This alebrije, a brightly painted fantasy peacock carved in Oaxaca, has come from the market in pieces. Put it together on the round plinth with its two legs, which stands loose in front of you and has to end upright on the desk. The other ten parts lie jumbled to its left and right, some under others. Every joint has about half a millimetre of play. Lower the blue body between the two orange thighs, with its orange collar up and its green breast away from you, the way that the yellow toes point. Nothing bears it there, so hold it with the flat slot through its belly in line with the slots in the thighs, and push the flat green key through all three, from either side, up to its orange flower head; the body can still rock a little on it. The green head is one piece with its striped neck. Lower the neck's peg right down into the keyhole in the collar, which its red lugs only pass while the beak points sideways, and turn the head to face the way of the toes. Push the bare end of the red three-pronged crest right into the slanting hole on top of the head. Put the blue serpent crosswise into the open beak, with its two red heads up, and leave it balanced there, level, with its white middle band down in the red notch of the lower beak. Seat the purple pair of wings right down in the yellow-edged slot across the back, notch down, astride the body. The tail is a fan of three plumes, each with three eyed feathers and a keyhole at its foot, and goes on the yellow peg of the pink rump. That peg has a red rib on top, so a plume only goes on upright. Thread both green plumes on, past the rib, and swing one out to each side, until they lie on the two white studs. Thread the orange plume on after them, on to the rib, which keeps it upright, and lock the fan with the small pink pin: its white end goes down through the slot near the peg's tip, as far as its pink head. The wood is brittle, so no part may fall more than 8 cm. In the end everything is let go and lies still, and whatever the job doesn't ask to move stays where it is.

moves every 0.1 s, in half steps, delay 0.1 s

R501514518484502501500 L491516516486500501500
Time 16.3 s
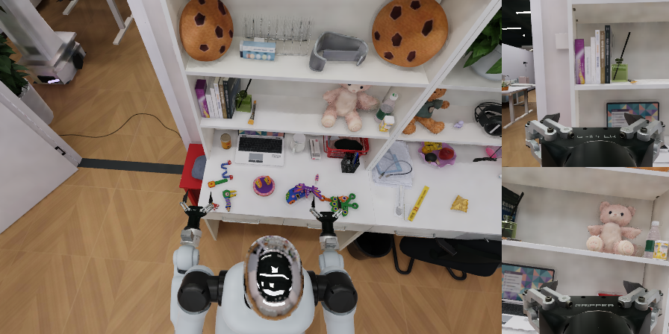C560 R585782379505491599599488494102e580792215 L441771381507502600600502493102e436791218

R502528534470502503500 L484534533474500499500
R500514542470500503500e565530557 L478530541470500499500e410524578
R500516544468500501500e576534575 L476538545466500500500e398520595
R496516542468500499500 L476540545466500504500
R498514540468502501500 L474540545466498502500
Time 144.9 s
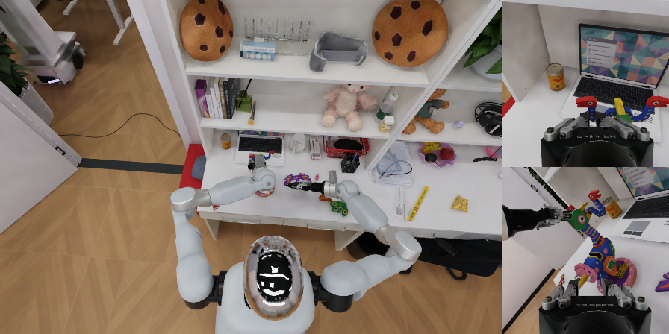C560 R546817408412538528548566558035e641759306 L501808444484565575598500521011e428753353

L498506498
L498506498
L500506498
L500506496
L500504496
L502504496
L502504498
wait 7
L498504500498500498490
L496506502494502498490
L496508500
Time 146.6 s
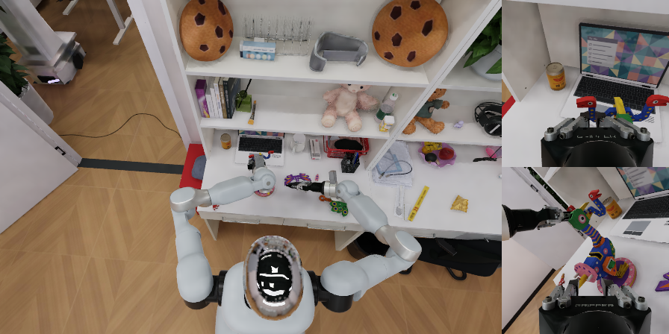C560 R546817408412538528548566558035e641759306 L501809444484565574598500520010e428753353

L498508500
L500508498e498484504
L498506498e498484504
L500506498
L500506496
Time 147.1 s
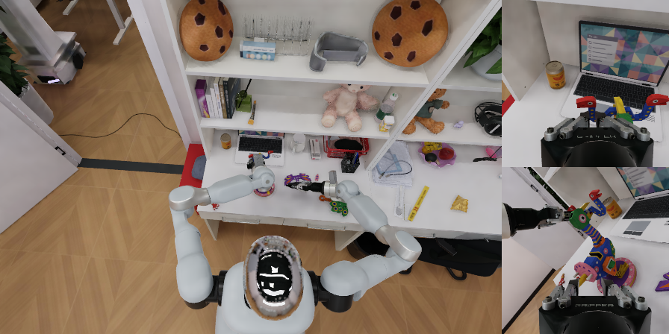C560 R546817408412538528548566558035e641759306 L500810445485566573598500520010e427751353

L500506496
L500506496
L500506496
L500506496
L500506496
L500506496
L500506496
L500504496
L500504496
L498502498496500498490
L496500500494500498490
L496498502
L498494502e500476506
L498494502e500476506
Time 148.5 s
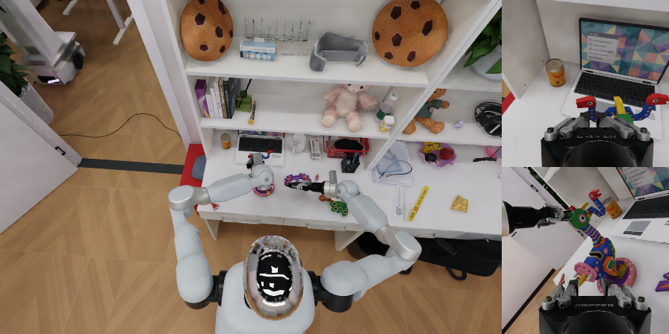C560 R546817408412538528548566558035e641759306 L500810444486569571598500520010e427750353

L498494502
L498496502
L500496502
L500496502
L500496502
L500496502
L500496502
L500496502
L500496502
L500496502
L500496502
L500496502
L498498500502496500490
L496500496502492500490
L502506496
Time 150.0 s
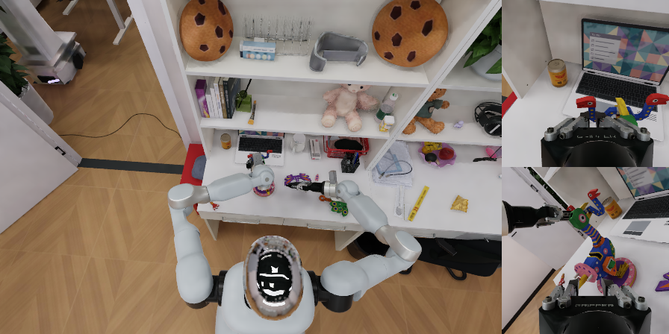C560 R546817408412538528548566558035e641759306 L499809444484568571598500522010e427747354

L502510498e504482506
L500508502e502476506
L500504502
hold
hold
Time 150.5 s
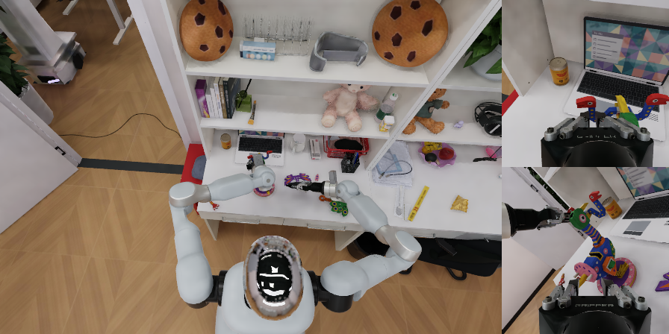C560 R546817408412538528548566558035e641759306 L499810444483568571597500523010e428745355

hold
hold
L502502500500500500515
L502502500500500500515
L502500500500500500513
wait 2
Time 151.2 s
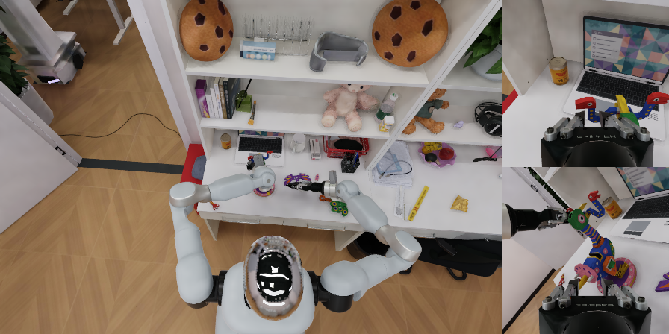C560 R546817408412538528548566558035e641759306 L499811444483568571597500523024e428745355

hold
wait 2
L501486488
L505476476
L512458455500504500500
L513448439e484452503
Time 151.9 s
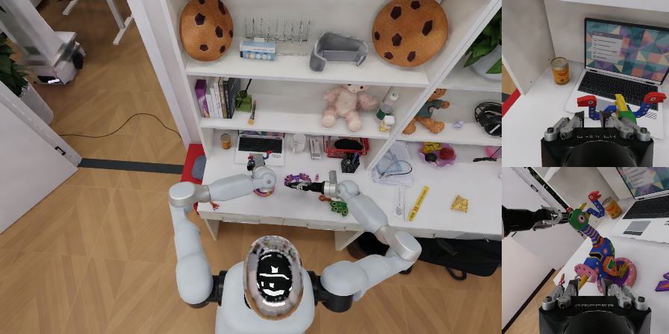C560 R546817408412538528548566558035e641759306 L500808440482568571597501524025e427743354

L502464448496518506506e464444494
L484488461495534512506
L464512468491536514500
L473514469491536514500
L473514475493534514500e447466470
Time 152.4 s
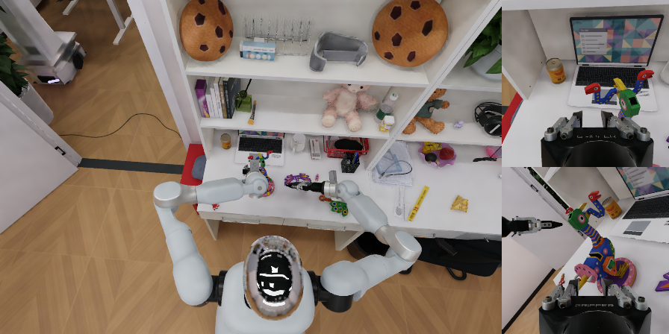C560 R546817408412538528548566558035e641759306 L497804429493571570600509501030e415734351

L471516477493534514500e448468468
L467516480493534514500
L465520482493534514500
L465520482493534514500
L467520482491534514500
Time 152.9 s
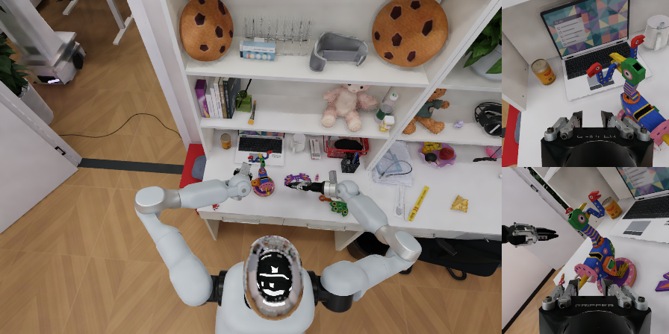C560 R546817408412538528548566558035e641759306 L489808424505575565593521468030e402728342

L467520482491534512500
L465520484493532512500e475454473
L461522482493532514500e481446479
L461520484493534516500
L457524484491532516500
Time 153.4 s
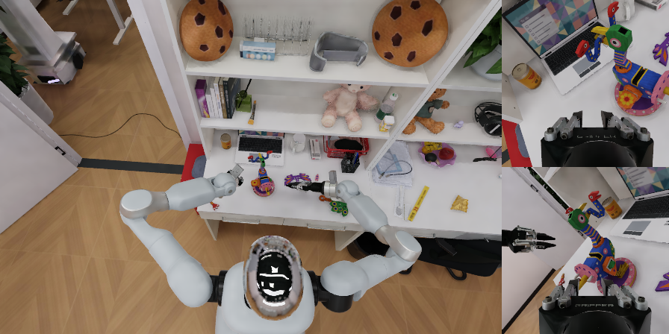C560 R546817408412538528548566558035e641759306 L482814419516581556574527439030e395719335

L461522486491530514500
L461520486493530514500e500450490
L459520486493532514500e506448492
L461520486493534514500
L459520488493532514500
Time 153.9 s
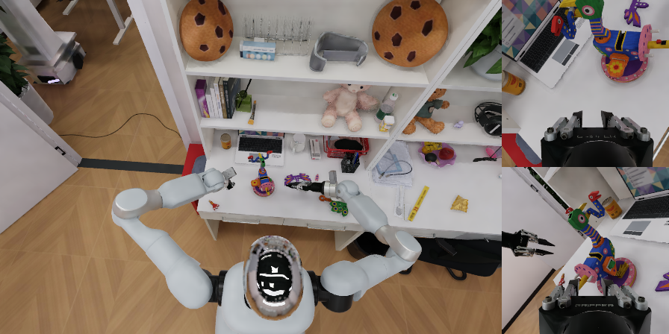C560 R546817408412538528548566558035e641759306 L474819414521588544547530417030e394709332

L461522486493532514500
L461520486493532514500e528450509
L461520486491532514500e533448513
L457518490493532516500
L457522488493532514500
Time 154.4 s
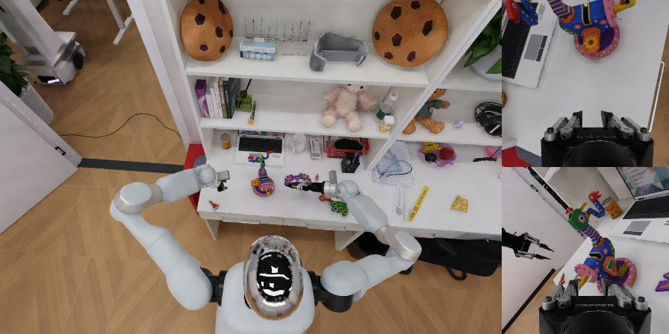C560 R546817408412538528548566558035e641759306 L465825409521593530515527405030e398700333

L461522486493532514500
L461520488493532514500
L463518486493532514500
L461520488493532514500
L461520486493534514500
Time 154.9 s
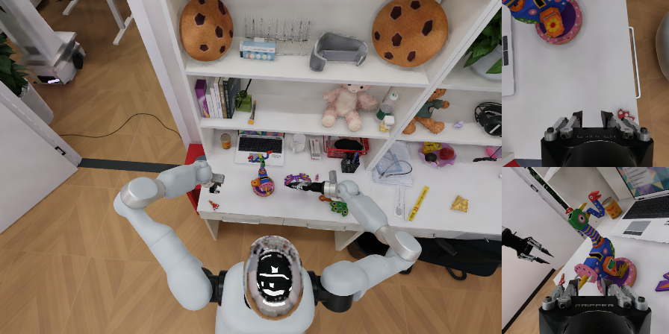C560 R546817408412538528548566558035e641759306 L456830404517597517481520404030e403697336

L461522486493532514500
L461524484491532514500
L463526484491532514500
L461526486493532516500e511514514
L465528486493530514500e507516512
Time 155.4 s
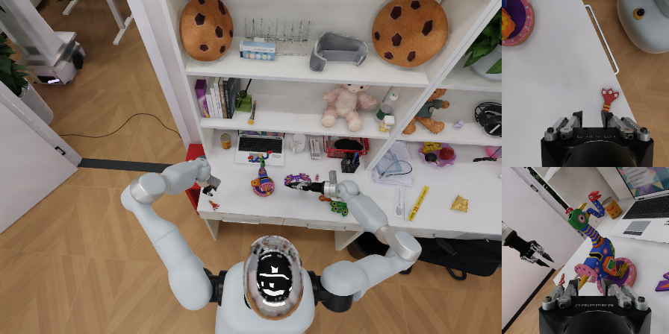C560 R546817408412538528548566558035e641759306 L446836400507600506449509414030e409696340

L477524487494522508500
L480520491496518508500
L484516493496512506500
L492514496498506502500
L492514498
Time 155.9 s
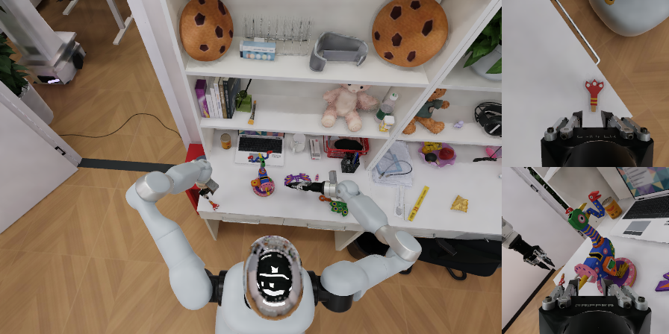C560 R546817408412538528548566558035e641759306 L441841398501600501435502424030e411699343

L494518496498502502500
L494518496498504502500
L494516498
L494514498
L496508498
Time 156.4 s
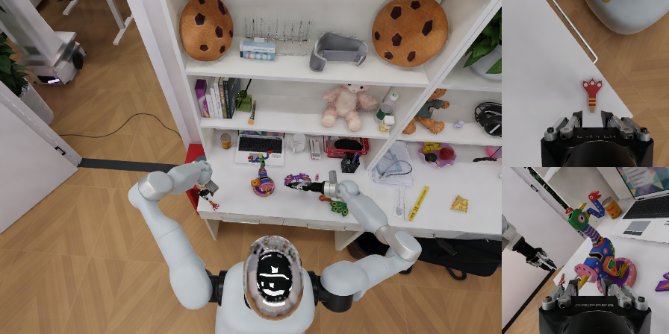C560 R546817408412538528548566558035e641759306 L441845397500600501433501426030e412701344

L496502498
hold
hold
hold
hold
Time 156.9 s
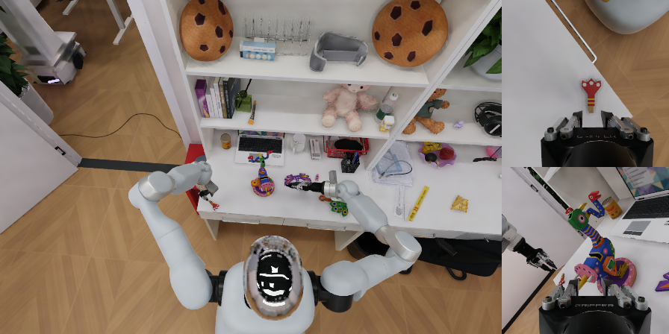C560 R546817408412538528548566558035e641759306 L440845397500600500433500426030e412702345

L504518496500502502500
L510536492
L511544485
L508536492
L508526496
L506522498
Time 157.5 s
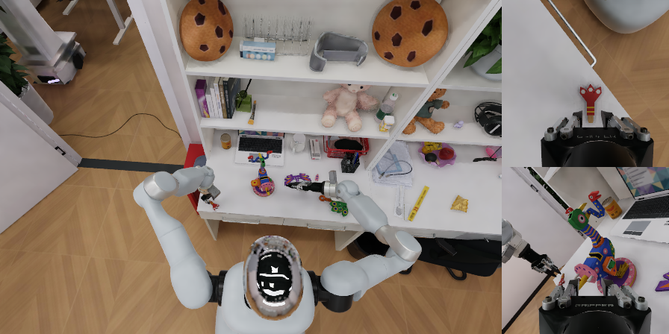C560 R546817408412538528548566558035e641759306 L442853395499600500432500426030e414706347

L504518500
L502516500
L502510502
L502510502
L502512502e494516500
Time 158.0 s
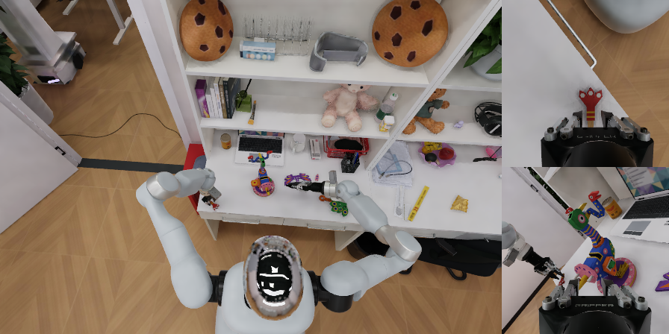C560 R546817408412538528548566558035e641759306 L442857395499600500432500426030e415708348

L502516500e494518502
L500512500
L500506502
hold
L500502500500500500470
